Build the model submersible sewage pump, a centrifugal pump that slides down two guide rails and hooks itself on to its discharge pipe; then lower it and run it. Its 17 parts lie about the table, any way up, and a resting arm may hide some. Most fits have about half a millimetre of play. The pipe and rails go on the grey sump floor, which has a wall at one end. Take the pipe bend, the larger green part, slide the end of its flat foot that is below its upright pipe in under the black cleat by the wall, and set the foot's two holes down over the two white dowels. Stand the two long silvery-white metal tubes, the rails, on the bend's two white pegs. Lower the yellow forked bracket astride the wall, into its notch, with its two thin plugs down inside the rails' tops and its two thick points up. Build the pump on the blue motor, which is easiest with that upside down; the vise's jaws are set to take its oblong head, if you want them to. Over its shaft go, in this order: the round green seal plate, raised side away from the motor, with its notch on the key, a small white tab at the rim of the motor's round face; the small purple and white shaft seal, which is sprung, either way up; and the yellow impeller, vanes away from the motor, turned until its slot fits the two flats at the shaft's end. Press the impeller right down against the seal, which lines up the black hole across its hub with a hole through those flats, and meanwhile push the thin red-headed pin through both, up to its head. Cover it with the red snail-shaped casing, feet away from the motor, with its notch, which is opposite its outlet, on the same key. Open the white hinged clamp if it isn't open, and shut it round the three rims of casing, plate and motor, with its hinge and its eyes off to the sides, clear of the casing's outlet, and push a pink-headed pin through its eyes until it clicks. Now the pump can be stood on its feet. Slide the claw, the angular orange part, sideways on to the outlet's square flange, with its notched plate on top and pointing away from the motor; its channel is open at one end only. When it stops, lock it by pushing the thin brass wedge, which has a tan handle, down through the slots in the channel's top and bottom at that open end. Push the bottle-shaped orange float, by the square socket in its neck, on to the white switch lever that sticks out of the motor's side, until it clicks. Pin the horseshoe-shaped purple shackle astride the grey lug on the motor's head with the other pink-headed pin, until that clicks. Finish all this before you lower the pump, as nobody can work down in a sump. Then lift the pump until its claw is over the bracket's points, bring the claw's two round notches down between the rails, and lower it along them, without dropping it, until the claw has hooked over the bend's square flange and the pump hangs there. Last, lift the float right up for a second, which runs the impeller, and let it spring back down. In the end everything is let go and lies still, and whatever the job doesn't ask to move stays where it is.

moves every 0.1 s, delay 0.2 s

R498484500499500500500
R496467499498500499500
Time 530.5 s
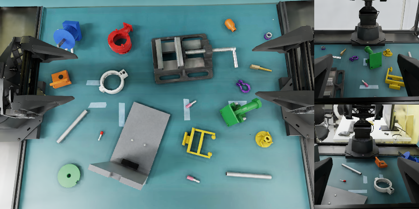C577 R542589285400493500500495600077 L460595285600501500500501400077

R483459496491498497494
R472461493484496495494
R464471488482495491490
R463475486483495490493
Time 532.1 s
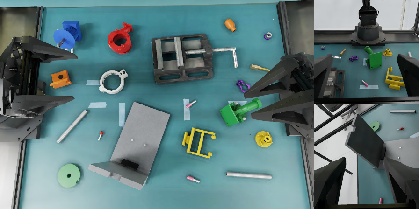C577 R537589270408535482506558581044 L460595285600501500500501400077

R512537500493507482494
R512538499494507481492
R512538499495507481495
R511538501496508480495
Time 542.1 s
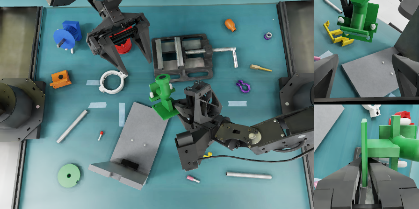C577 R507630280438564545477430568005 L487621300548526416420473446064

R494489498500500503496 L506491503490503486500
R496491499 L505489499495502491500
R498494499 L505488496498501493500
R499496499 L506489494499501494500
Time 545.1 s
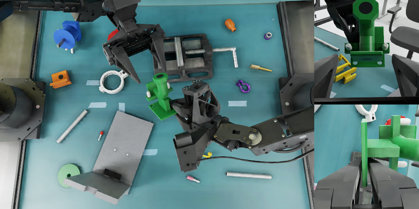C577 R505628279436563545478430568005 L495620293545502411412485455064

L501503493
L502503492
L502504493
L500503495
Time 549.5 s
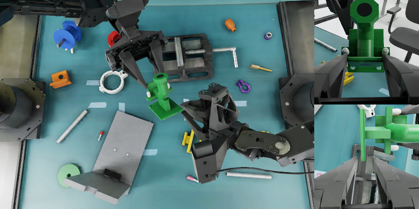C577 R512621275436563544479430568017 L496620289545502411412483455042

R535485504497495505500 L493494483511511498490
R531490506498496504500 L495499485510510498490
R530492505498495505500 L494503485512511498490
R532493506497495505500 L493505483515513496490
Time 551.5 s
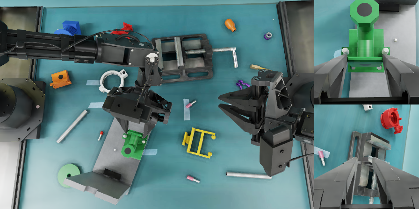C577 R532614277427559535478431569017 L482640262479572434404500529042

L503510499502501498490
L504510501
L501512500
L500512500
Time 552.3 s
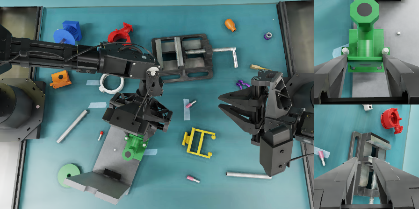C577 R532614277427559535478431569017 L482646260479577440406501535042

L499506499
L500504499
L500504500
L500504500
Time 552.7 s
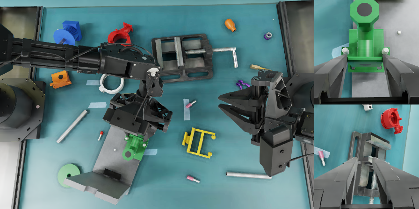C577 R532614277427559535478431569017 L482647260478577441406501535042

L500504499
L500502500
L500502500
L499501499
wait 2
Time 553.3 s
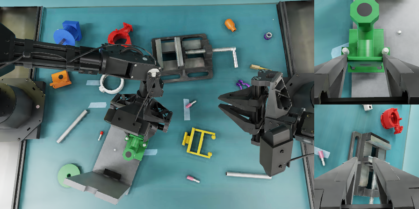C577 R532614277427559535478431569017 L482648260478577440406501535042

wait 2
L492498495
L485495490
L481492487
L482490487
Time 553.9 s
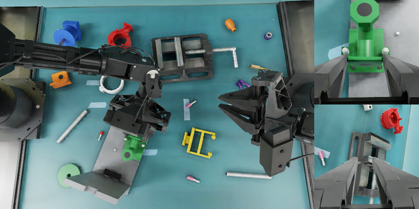C577 R532614277427559535478431569017 L480649259477577440406499535042

L488492492
L490495494
L491497495
L491496494
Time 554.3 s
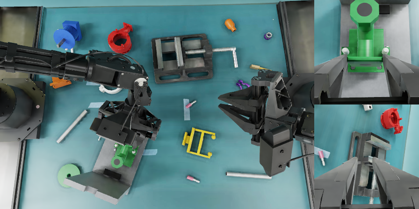C577 R532614277427559535478431569017 L475648255477577440407499536042

L495496496
L496496496
L495497496
L494496496
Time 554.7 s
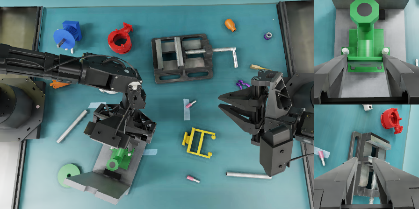C577 R532614277427559535478431569017 L472648254477577440406499535042

L494497495
L495497497
L498496498
L499496499
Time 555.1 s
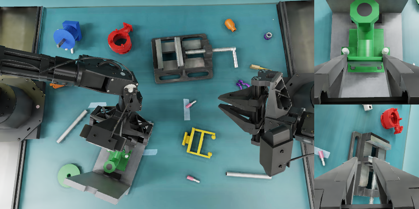C577 R532614277427559535478431569017 L470649252477577440406499535042

L500496500
L500496500
L500495500
L500495500
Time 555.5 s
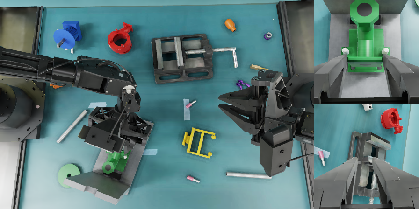C577 R532614277427559535478431569017 L469649252477577440406499535042

L501496500
L500498500
hold
hold
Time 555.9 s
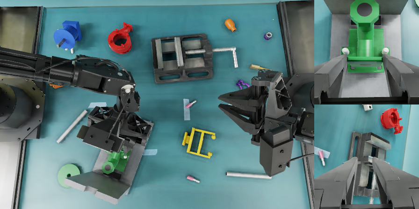C577 R532614277427559535478431569017 L469648252478577440406500535042

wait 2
L500503498
L499507497
L499508496
L498508496
L498507497
L498506497
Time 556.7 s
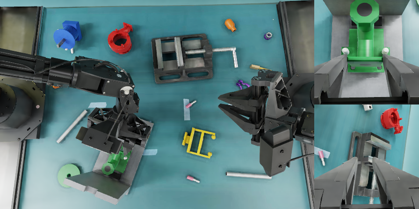C577 R532614277427559535478431569017 L469649251479577440406501535042

L498505497
L498504496
L498503496
L498503495
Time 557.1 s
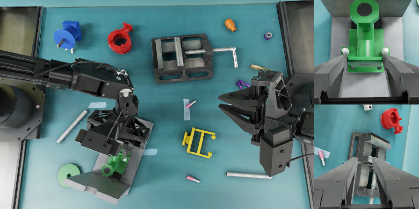C577 R532614277427559535478431569017 L469649250479577440406501535042

L498503495
L498502494
L498502495
L498502496
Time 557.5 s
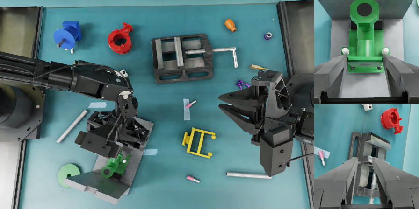C577 R532614277427559535478431569017 L468650249479577440406501535042

L498502496
L498502496
L498501496
L498502496
L498501497
L499501498
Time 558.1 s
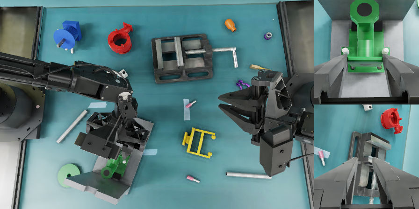C577 R532614277427559535478431569017 L468650249479577440406501534042

L499502498
L499502498
L499501498
L499501498
L499501498
L499501498
L499501498
L499501498
L499502500498500501490
L500504503496500502490
L500504504495500502490
L501504505495500502490
L500504505496500502490
L500504504497500502490
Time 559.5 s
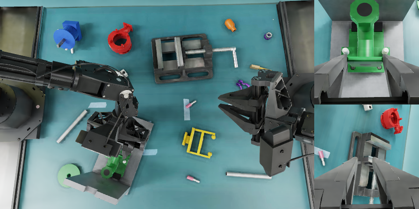C577 R532614277427559535478431569017 L468650249478575438406501534042

L499503503
L499503503
L499503502
L499503501498500502490
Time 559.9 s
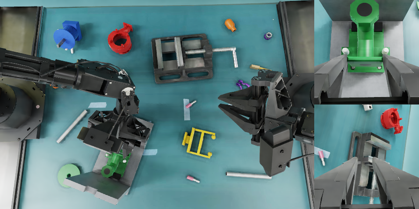C577 R532614277427559535478431569017 L468650249478574436406502534042

L500503501
L501503502
L501503501
L501503502499501501490
L501503503
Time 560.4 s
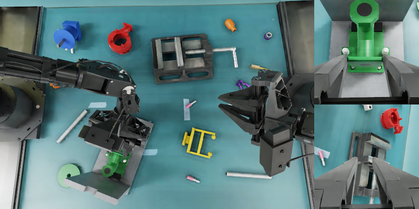C577 R532614277427559535478431569017 L468651250478573435406501534042

L501503504
L501503503499500501490
L501504503
L501505503
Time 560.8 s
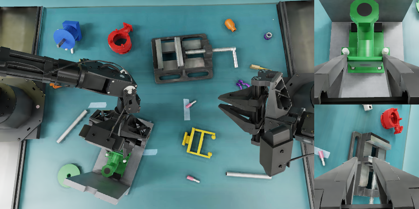C577 R532614277427559535478431569017 L468651250477572434406501535042

L501505502
L501504502
L501505503
L501505503
L501505503
L501505503
L501505503
L501505502
L501505502
L501505502
L501505502
L501505502
L500505502
L500505502
L500505502
L500505502
L500503501
L500501500501501500490
hold
L501501502
L501501502
L500502502
L499502502500500500490
L500502501
L500502501499501500490
L500502500
L501502500
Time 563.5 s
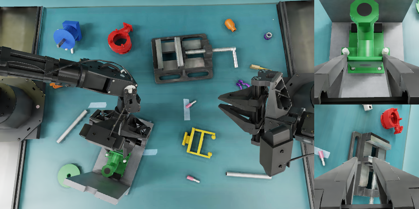C577 R532614277427559535478431569017 L468651250477571434406501535042

L502503501
L502502501499500501490
L502502502
L501503503499500501490
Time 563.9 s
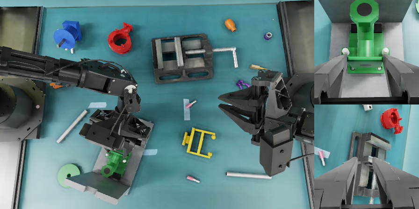C577 R532614277427559535478431569017 L468651249476571434406502535042

L502503504
L502503503
L501504503
L501504503
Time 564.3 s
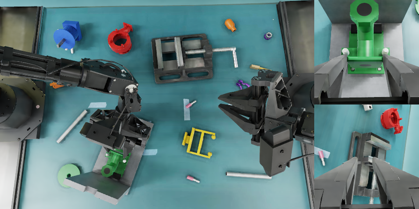C577 R532614277427559535478431569017 L468651249476570433406501535042

L501505502499500501490
L501505503
L501505502
L501505502
L501504502
